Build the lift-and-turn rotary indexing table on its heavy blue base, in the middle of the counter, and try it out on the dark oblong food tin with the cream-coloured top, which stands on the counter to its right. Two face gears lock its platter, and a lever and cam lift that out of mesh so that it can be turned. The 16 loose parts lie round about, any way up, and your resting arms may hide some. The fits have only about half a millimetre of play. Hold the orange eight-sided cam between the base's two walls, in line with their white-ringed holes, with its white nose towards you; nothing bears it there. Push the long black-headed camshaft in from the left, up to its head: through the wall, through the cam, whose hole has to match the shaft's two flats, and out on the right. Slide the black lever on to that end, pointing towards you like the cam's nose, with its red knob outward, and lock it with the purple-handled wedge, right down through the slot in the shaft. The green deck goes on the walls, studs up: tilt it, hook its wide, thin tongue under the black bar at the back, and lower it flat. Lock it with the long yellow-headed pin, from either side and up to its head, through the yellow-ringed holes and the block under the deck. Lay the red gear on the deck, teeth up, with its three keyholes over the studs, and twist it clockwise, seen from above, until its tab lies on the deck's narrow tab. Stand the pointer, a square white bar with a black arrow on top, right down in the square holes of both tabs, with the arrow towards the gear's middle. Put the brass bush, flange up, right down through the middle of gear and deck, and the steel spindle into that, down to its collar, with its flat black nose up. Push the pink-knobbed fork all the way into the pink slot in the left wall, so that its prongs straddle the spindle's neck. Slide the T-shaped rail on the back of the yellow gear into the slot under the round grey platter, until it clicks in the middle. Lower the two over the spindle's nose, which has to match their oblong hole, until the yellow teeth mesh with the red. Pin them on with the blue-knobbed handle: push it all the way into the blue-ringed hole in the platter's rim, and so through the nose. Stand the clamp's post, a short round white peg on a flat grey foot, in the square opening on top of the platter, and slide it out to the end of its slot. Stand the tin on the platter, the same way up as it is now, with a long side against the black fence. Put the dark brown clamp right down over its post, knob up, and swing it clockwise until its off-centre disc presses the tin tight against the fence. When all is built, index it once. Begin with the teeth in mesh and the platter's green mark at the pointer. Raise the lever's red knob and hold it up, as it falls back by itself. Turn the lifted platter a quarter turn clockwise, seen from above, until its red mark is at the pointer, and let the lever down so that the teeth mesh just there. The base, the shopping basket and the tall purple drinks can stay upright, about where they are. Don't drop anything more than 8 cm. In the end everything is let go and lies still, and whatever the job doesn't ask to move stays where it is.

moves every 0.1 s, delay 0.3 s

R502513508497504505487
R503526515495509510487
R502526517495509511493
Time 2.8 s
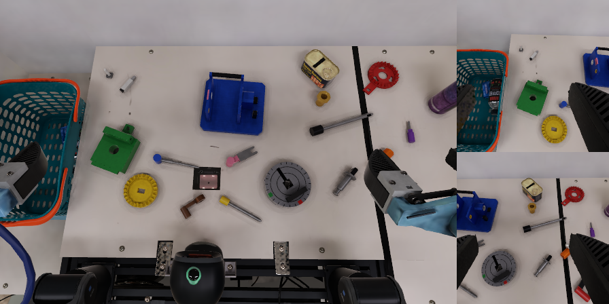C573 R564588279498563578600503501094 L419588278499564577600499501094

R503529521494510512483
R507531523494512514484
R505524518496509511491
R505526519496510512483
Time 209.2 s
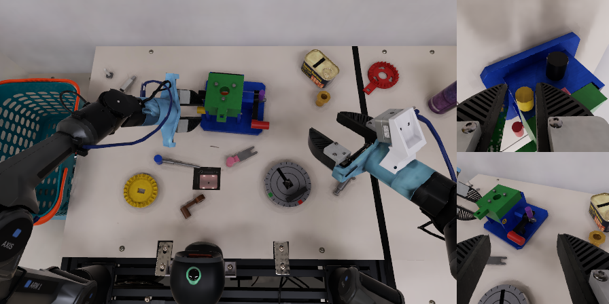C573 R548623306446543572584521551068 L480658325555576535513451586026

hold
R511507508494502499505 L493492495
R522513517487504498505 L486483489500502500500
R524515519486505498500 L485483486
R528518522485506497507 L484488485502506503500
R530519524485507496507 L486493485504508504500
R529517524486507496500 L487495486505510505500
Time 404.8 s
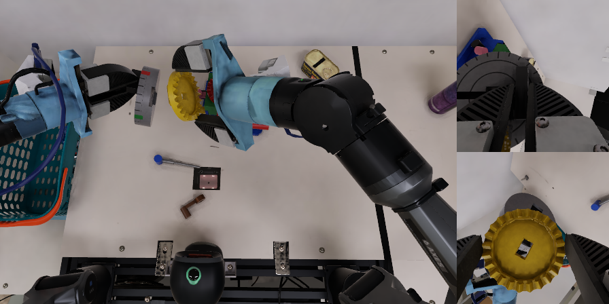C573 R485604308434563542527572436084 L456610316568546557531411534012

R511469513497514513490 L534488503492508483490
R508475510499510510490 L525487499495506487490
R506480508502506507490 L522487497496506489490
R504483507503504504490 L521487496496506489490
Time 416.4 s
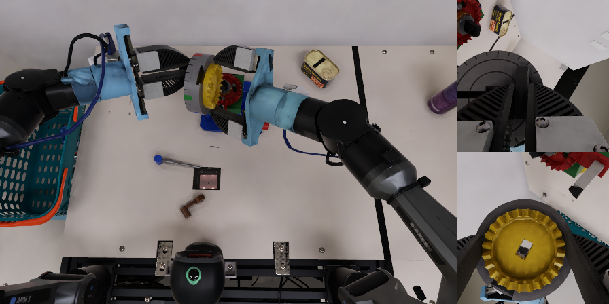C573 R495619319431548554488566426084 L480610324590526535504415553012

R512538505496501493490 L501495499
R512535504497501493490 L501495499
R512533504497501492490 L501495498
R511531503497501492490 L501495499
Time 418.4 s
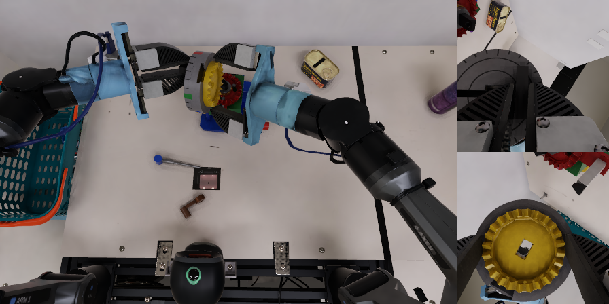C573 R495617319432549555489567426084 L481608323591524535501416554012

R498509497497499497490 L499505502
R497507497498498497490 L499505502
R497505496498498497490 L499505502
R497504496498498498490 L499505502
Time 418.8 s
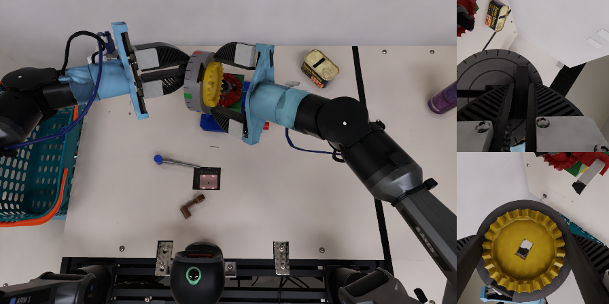C573 R495617319433550555490567426084 L481608323591523535501416554012

R496502496498498498490 L499505502
R496499495498498498490 L499505502
R496499495498498499490 L499504502
R497502497498499499490 L499504501
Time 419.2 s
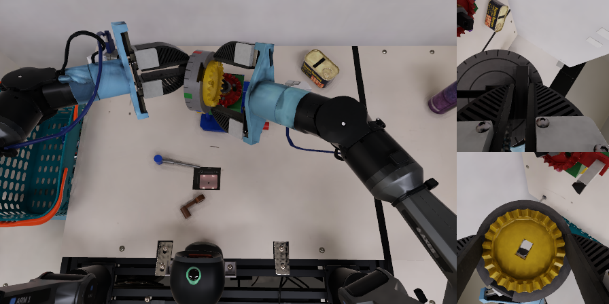C573 R495616319434551555490566426084 L481608323591523535501416554012

R499505499 L499505501
R499505499499500499490 L499504501
R498504498 L499504501
R498505498 L499504501
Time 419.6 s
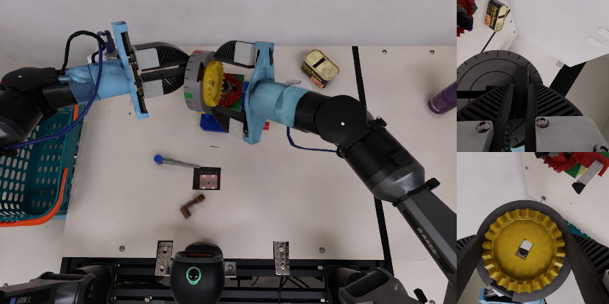C573 R496616319435552555491566426084 L481607323591523534501415553012

R499504499 L499504501
R499504499 L499503501
R499504499 L499503501
R498504499 L499503501
R499504499 L499503501
R499503499 L499503501
R499503499 L499503501
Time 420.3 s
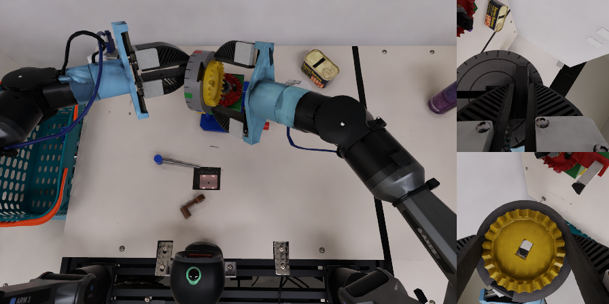C573 R496616319435553555490566425084 L481608323591523535501415553012

R499503499 L500502501
R499502499 L500502500
R499502499
R499502499
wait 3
R499500499500499500514
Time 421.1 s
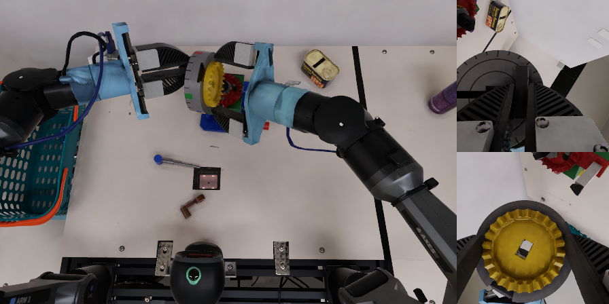C573 R496617319435553555491566425084 L481608323591524535502416554012

R499500499500499500509
R499500499500499500508
L501499498
R500498500 L501499498
L501499498
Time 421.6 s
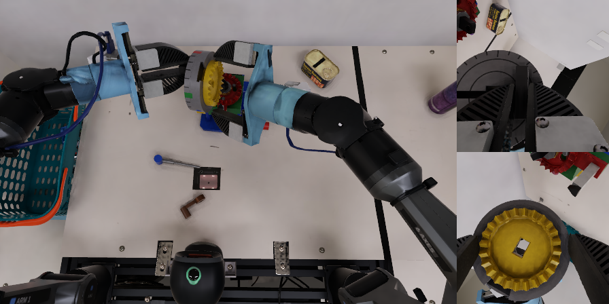C573 R496617318435554554492566425091 L480609324590524536502416554012

L501499498
L501499498
L501499498
L501499498
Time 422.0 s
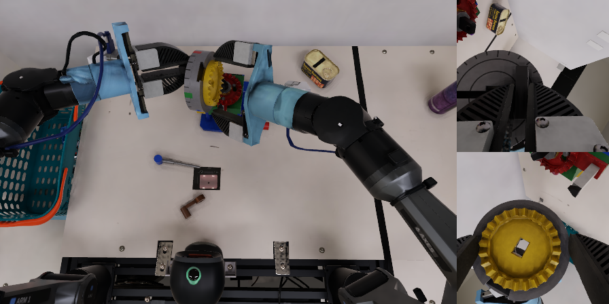C573 R496617318435554554492566425092 L480609324590524536502416554012

hold
hold
hold
hold
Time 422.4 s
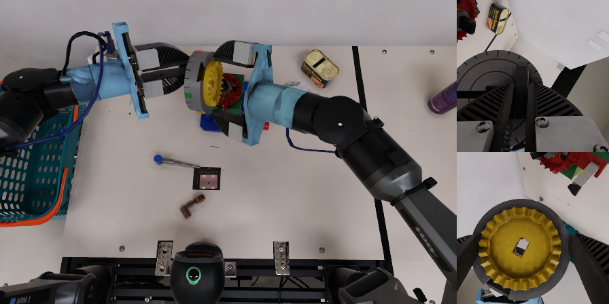C573 R495617318435554554492566425092 L480608324590524535502416554012

hold
hold
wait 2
R510495492501499499500 L503503502503501508490
R519491484501498497500 L507507504505502516490
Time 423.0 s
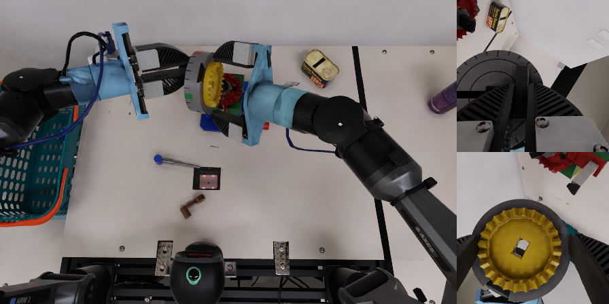C573 R495617318435554553492565425092 L481608323591524535502416554012

R524490482504496495500 L508509507507503523490
R525491485507494494500 L508511509507502526490
R524497492512492491500 L507510510508502525490
R523501496515491488500 L507511511508502524490
R522503498517490487493 L508510511508502523490
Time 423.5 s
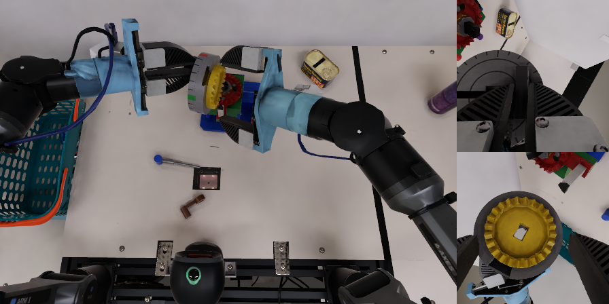C573 R500615313434555552497567426092 L483609324588536532517414548012

R522503499517489486493 L509509511509502523490
R522504498518489486493 L508508512510501522490
R521504497518489486500 L508507514511501522490
R521504496518488486494 L507506516512501522490
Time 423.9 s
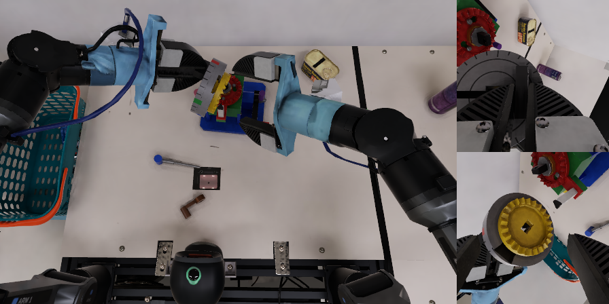C573 R508615312435555553514577437088 L486611323579554528542418540012

R521504496517488487500 L507505517514501522490
R521504496518488487494 L507504517514501522490
R521504496518489486500 L507503516515502522490
R521504496518489486494 L507502517516502522490
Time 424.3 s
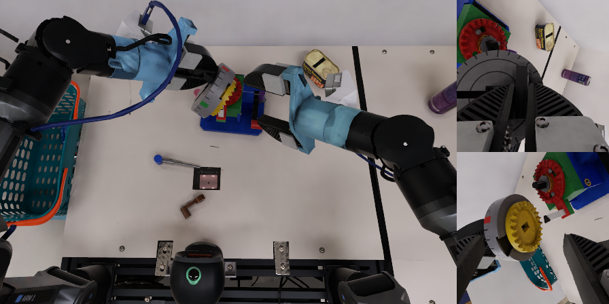C573 R515617312436555554534583456080 L489614324566569529562428530012

R522504496518489486500 L507501518517503522490
R522505496518489486495 L508500519517503521490
R522505496518489486500 L508499519518503521490
R521505496519490486500 L508498519519503520490
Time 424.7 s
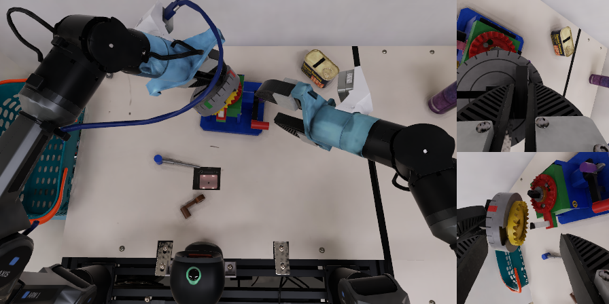C573 R521618311437554556549583475074 L492616325552579532578441521012

R521505495519490486500 L509496519520504520490
R522505495519490486500 L510495520520505520490
R522504496519491486500 L510494521521505520490
R522504496519491486500 L511493520521505520490
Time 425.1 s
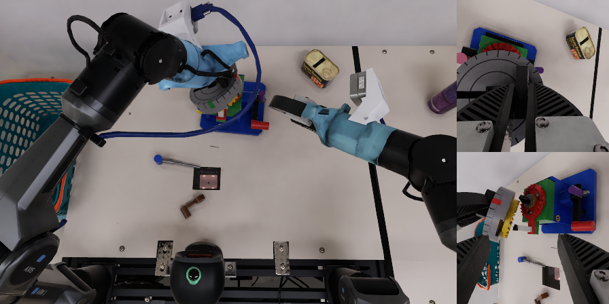C573 R529619310438552559565576501069 L495619326533586540592461508012

R522504496519491485500 L511493520522506520490
R522505495519492485500 L510494519521506518490
R521505495519493485500 L510495519520506517490
R520505495518494486500 L508499518517505512490
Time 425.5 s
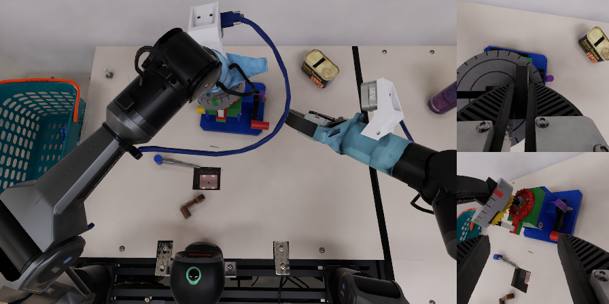C573 R536620309440550562575562523069 L498621328517585550598481498012

R518504496516495487500 L507503517514504508490
R515502497513496489500 L505506516511503506490
R509500499509497493500 L505506514508503505490
R507500499507498495500 L506499513508504503490
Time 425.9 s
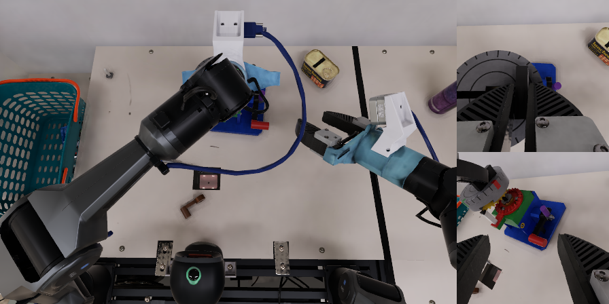C573 R541622307442547566581545538069 L500621329507581559600496493012

R507501498506498496500 L507492512509504501490
R508501498507499495500 L507492512509504501490
R508501498507499494500 L507492512508504501490
R508501498508499494500 L507492511508505501490
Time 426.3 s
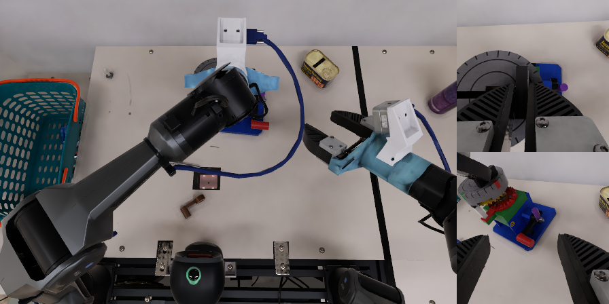C573 R545622307444545569583530547069 L499625330504580560600500494012

R507501499506499496500 L506493509507504501490
R504500499503499498500 L505494507506503501490
L503494504503502501490
L501496502
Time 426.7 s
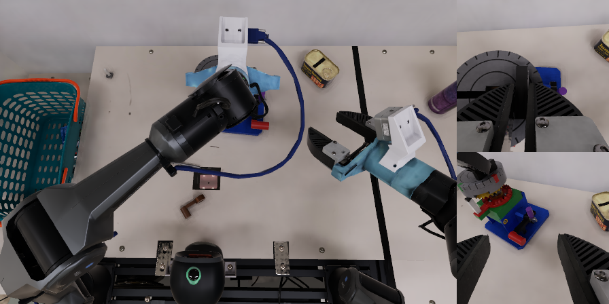C573 R548623306446544572584521551069 L500625331504578563600501492012

L500498501
L500497501
L500497501
L499497501
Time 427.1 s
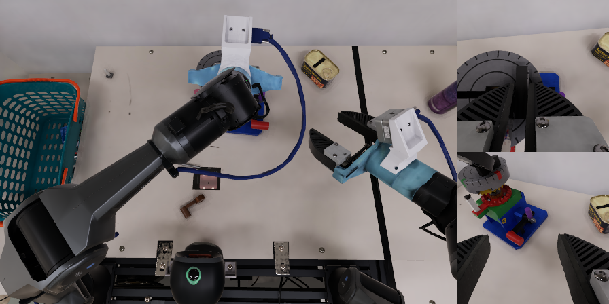C573 R548623306446543572583519552069 L501624333505576565599502490012

hold
hold
L498501500
L498501499
